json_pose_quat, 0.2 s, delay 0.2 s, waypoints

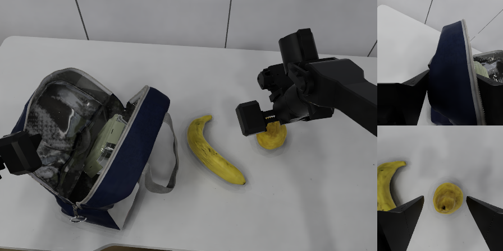R 406 -205 86, 38 12 -92, 33 -95 1, 70. L 271 261 164, 82 -28 -49, -3 -89 46, 51. Camera -32 -49 673, 57 3 -82, 6 -100 0
{"right": {"position": [0.406, -0.205, 0.086], "rotation": [0.031, -0.965, -0.163, -0.202], "gripper": 0.070}, "left": {"position": [0.271, 0.261, 0.164], "rotation": [0.216, 0.858, 0.096, 0.455], "gripper": 0.051}}

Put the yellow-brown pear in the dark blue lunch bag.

{"right": {"position": [0.407, -0.205, 0.084], "rotation": [0.030, -0.966, -0.162, -0.198], "gripper": 0.054}, "left": {"position": [0.271, 0.261, 0.165], "rotation": [0.220, 0.858, 0.094, 0.454], "gripper": 0.043}}
